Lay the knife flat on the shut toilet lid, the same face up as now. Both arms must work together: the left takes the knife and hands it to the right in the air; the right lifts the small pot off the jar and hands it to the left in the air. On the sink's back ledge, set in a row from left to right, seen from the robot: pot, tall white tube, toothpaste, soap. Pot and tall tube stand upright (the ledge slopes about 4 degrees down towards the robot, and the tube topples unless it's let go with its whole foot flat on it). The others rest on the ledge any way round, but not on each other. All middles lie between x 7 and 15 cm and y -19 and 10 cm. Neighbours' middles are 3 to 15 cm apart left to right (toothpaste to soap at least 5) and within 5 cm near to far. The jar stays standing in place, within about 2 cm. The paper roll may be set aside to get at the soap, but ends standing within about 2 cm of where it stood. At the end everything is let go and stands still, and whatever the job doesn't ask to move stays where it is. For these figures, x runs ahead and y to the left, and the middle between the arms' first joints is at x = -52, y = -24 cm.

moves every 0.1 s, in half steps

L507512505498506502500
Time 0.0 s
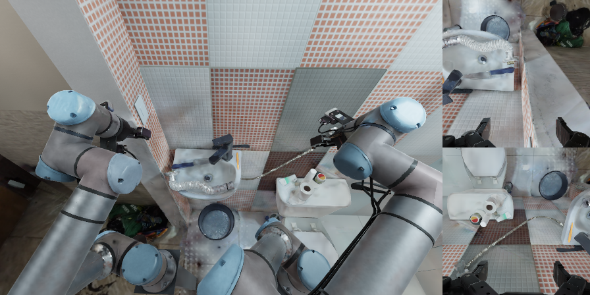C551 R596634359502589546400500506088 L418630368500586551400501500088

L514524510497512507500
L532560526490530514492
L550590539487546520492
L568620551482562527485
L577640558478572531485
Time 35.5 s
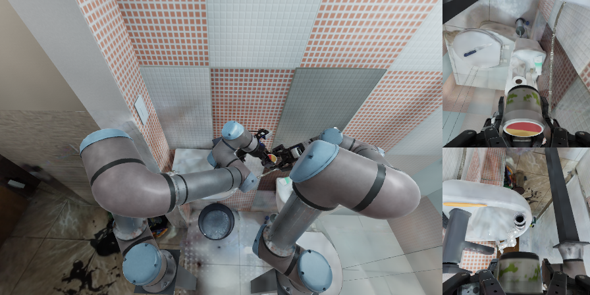C551 R557691378412546488514500401069 L561682379567574509487500599057

R512494502500500500519
R525488504
R554474510
R581460513
R583460514
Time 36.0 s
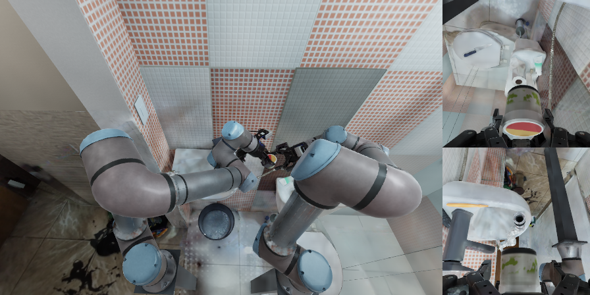C551 R562688379412545487514500401080 L560682379566574509486500599057

R579462513
R556472508
R537482505
R521490503
R512496502
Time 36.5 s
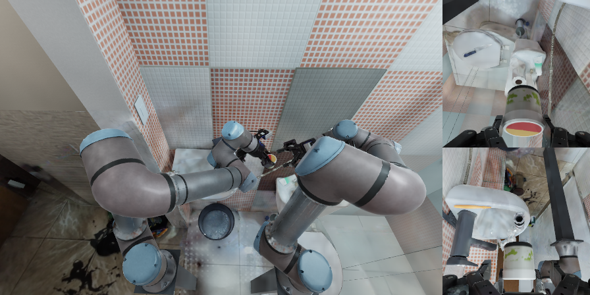C551 R570684380412545487514500401080 L560683379566574509486500599057

R506498501
R504500501
hold
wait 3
L476488499
L451476499
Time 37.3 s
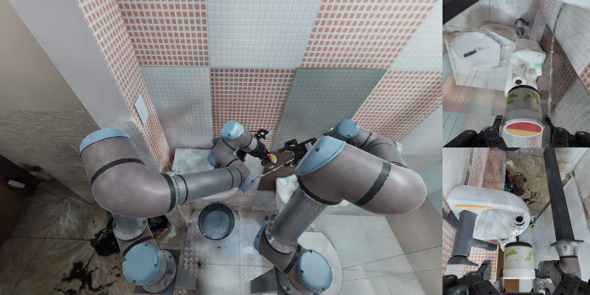C551 R571684381412546488514500401080 L560682379566574509486500599057

L404464496500488500490
L366454493500478500490
L338462495500454500490
L322472498500434500490
L314484499500418500490
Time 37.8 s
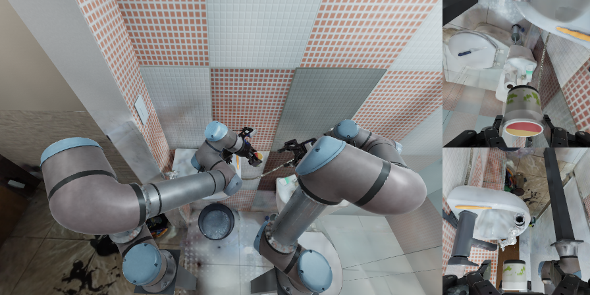C551 R571684381412546488514500401080 L541677379564575519470500596057

L312490499500408500490
L312494497502404500490
L310496499502402500490
L309500505502402500490
L308504512502404500490
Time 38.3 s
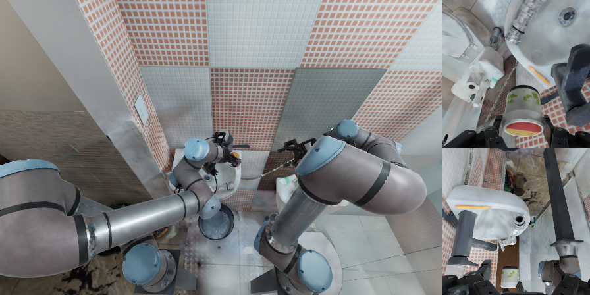C551 R570684380412545488514500401080 L512676379546575547428500570057

L310512526502406500490
L309518538502410500490
L310528558502412500490
L311536574500416500490
L309546592500418500490
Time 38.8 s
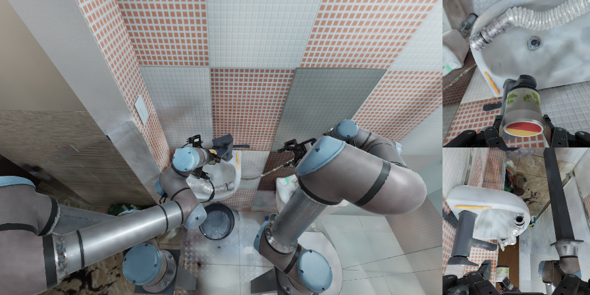C551 R570684380412545488514500401080 L484679386520574564405500530057

L311552606500422500490
L310560614500424500490
L312562622500424500490
L314562624502426500490
L316566626502428500490
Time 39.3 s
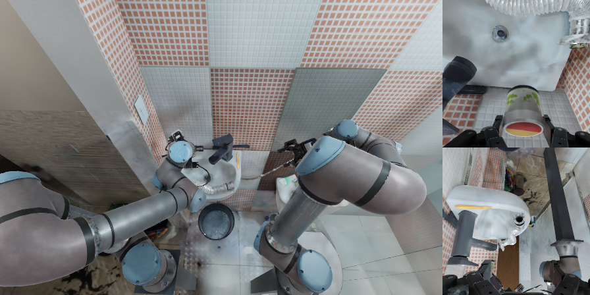C551 R570684380412545488514500401080 L456688403493575566400500490057

L331576615502434500490
L348586607504440499490
L375604589506450499490
L401620573510460501490
L427624557510470501490
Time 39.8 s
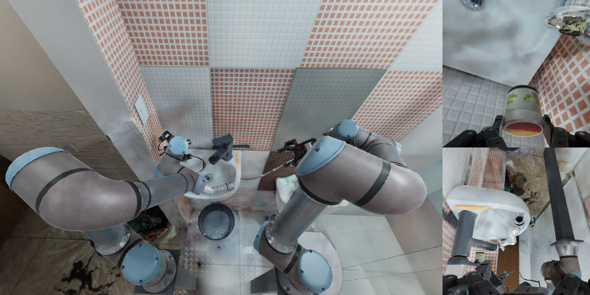C551 R570684380412545488514500401080 L435702418474573563408501462057

L448626544512478500490
L464610529510484501490
L475596520508490501490
L483578510504494501490
L491562505
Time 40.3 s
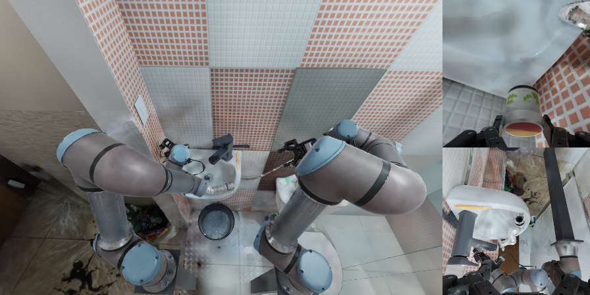C551 R570684380412546488514500401080 L430717423469570564411503454057

L494546501
L496534501
L498522498
L498512498
L498506498
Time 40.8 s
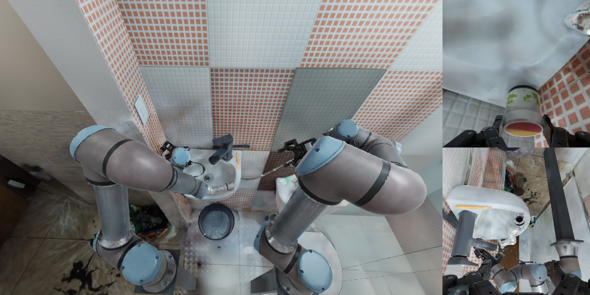C551 R570684380412546488514500401080 L429722423469570564411502454057

hold
hold
hold
L500502500500500500518
L500502500500500500519
L500500500500500500519
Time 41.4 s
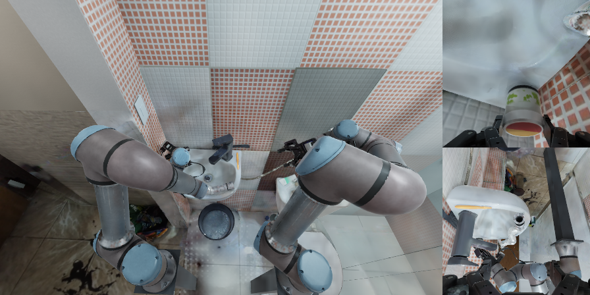C551 R570684380412546488514500401080 L429723423468570564411502454057

L500500500500500500518
L501492496500500500518
L505486491
L511464480
L518442471
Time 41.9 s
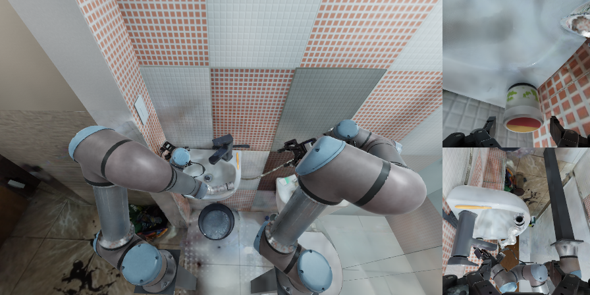C551 R570684380412546488514500401080 L429721422468570564411502454075

L523426462
L526416456
L523426460
L517438465
L513458476
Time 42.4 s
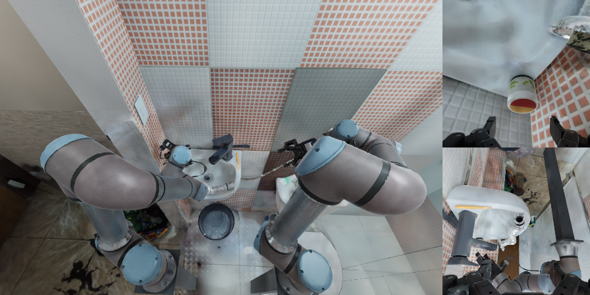C551 R570684380412546488514500401080 L433711416468570564411502454075

L508474485
L505486493
L504492497
L502496498
hold
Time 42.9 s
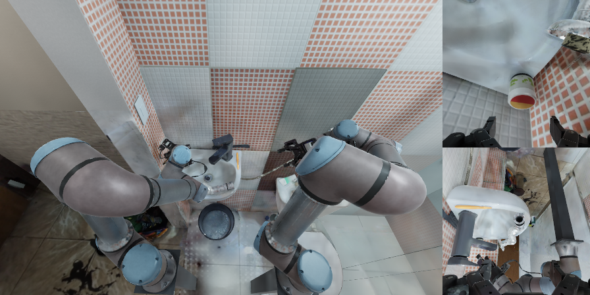C551 R570684380412546488514500401080 L433708415468570564411502454075

hold
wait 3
R514508502500506500500 L502492486500504500500
R529516502500514500500 L504482469498508500500
R570538506500536498500 L508456428498522500500
R604558509499556496500 L510434389494532501500
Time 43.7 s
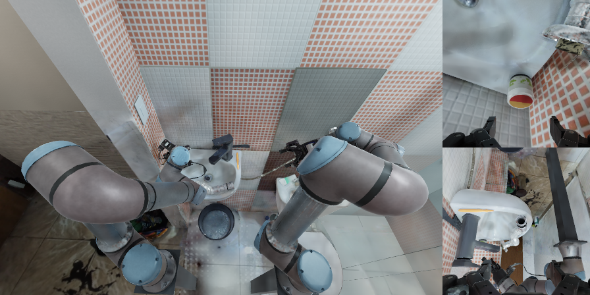C551 R574686381411546493508500400080 L434706411471570565410502457075

R637576512497574494500 L511414355494544501500
R660588513497586494500 L514400330492550501500
R672594514497592494500 L510394319492556501500
R680598512497596494500 L505392313492558501500
R684600512497596494500 L488394320494560501500
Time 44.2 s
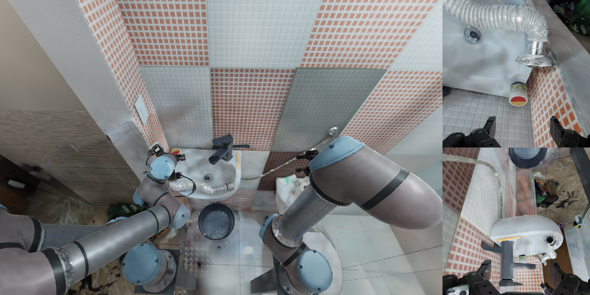C551 R597699383418549530465499406080 L436690387488572568402501481075

R686600512497598494500 L469398329494562501500
R682602512497596494495 L440402349496566501500
R678604513495594497495 L414404365498568500500
R664612515495590497494 L378406386502570500500
R652618516495586497490 L355402406506572499500
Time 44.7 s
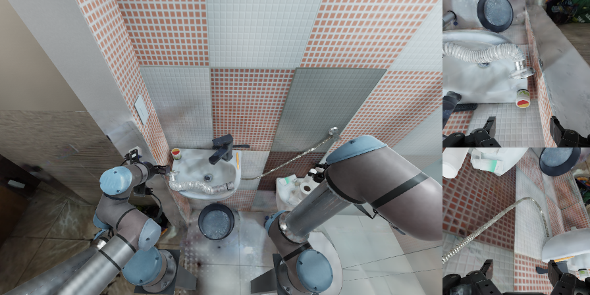C551 R624715386444552564425499434076 L425676365510575566401501515075

R630628520495580497500 L339400420510572499500
R615634524498576498500 L327400434512574496500
R593644529498570498500 L343412448512564496500
R580654533496566499504 L358422458512554496500
R570664534496564499505 L391440471511540494500
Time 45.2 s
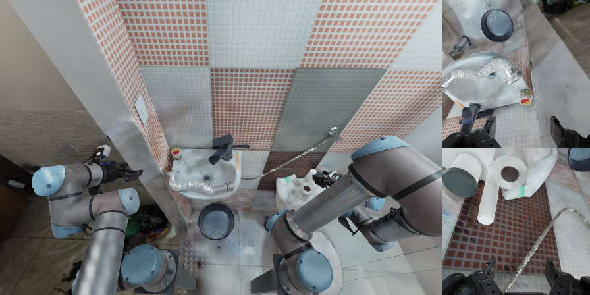C551 R641734390471555579406500465070 L405665356531574560411500546075

R562674537496564499505 L425456483511524494500
R556678538496562501505 L456474490508512497500
R554676541496560499500 L477486495504506497500
R543650534498550500500 L490492497
R530620526498540500500 L496496501
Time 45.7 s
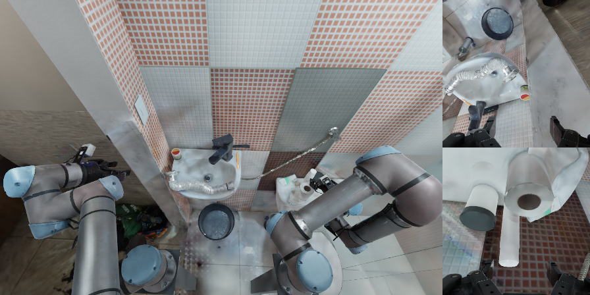C551 R650759395495557582400500494075 L398661354537571560415500553075

R518578516500526500500
R509548509500516500500
R505526505500508500500
R500514502
R500508502
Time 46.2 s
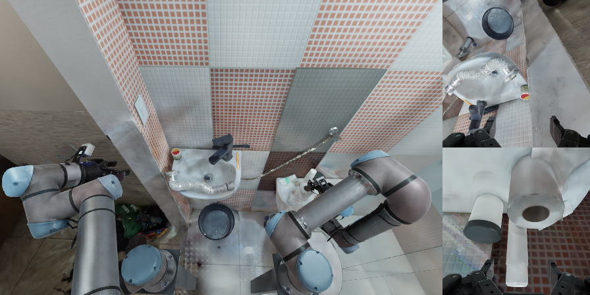C551 R652766397503557582400500503075 L398660354538571559415500553075

R498506500
hold
hold
hold
hold
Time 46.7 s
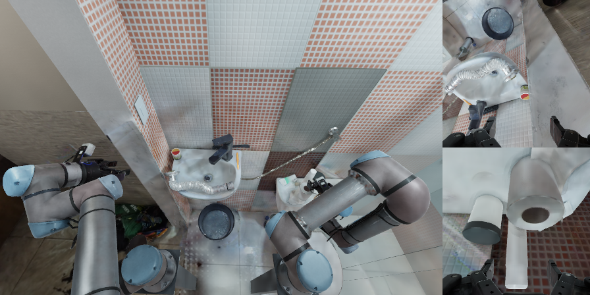C551 R652767397503557582400500504075 L398661354538571559415500553075

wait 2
R501502506
R502506512
R502516528
R504528542
R506538554
R507544564
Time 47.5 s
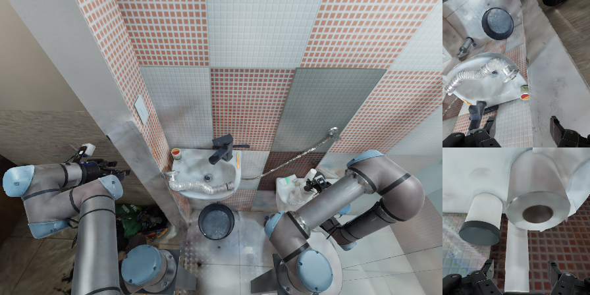C551 R652769401503557582400500503075 L398661354538571559415500553075

R506546568
R506548570
R505542564
R504538558
R502530544
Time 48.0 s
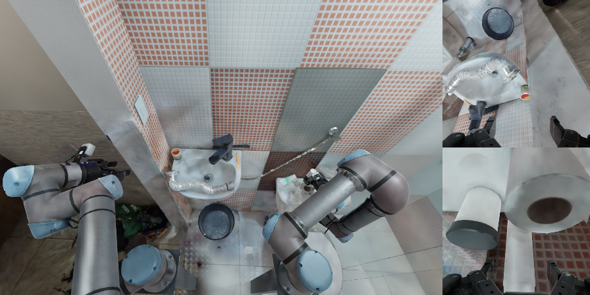C551 R653776411503557582400500503075 L398661354538571559415500553075

R503524534
R501516522500500500460
R502510512500500500460
R501506506500500500460
R500504502
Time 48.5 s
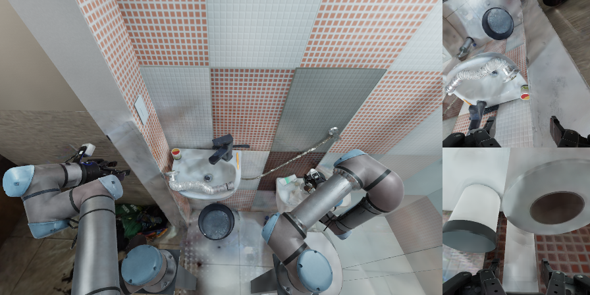C551 R653778414503557582400500503051 L398661354538571559415500553075

R500502502500500500460
R500502500500500500460
R500502500500500500460
R500500500500500500460
R500486502
R501470504
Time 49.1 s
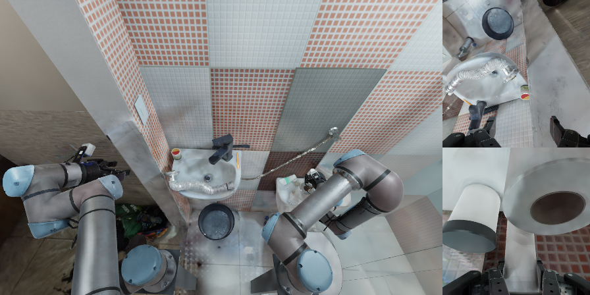C551 R653778414503557582400500503043 L398661354538571559415500553075

R499432506
R499394510
R501358510
R501334508
R496318499
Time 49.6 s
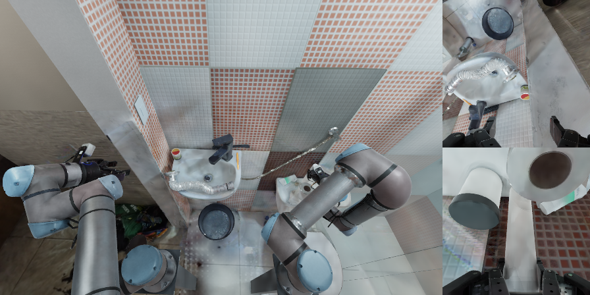C551 R654763416503557582400500503043 L398661354538571559415500553075

R490308489
R473304468
R456304448
R429314429
R405326419504502499490
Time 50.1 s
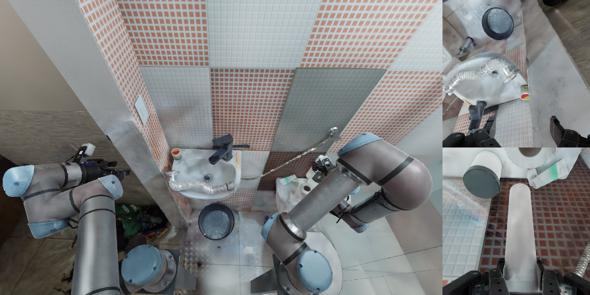C551 R649735411503557582400500503043 L398661354538571559415500553075

R376344413506500499490
R356358412508500501490
R341368410508500501490
R333374409510500501490
R328378412510500501490
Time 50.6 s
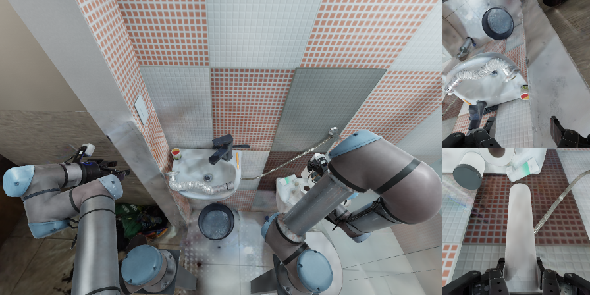C551 R628713398503554584400499503043 L398661354538571559415500553075

R324380412510500501490
R320382417508500501490
R317384421508500501490
R314386430506500499490
R311388436
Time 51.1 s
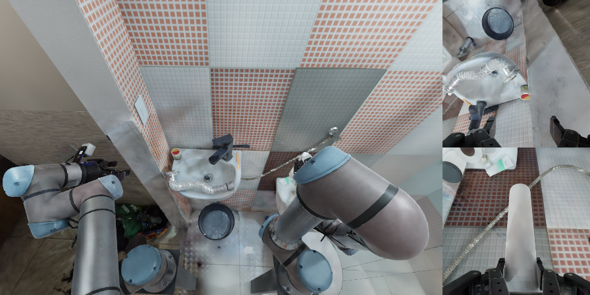C551 R601695386502551586400499503043 L398661354538571559415500553075

R308390445
R307392451
R304392456
R302392460
R301392464
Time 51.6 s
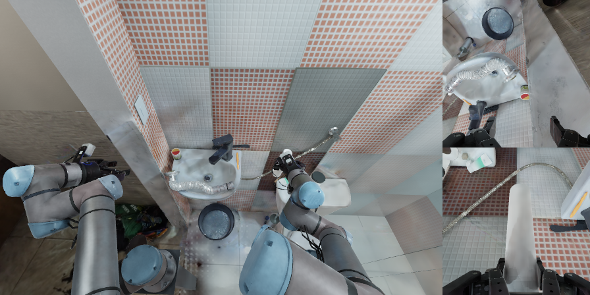C551 R572680380503551586400500503043 L398661354538571559415500553075

R299396468
R296406473
R293416477
R288432484
R282446491
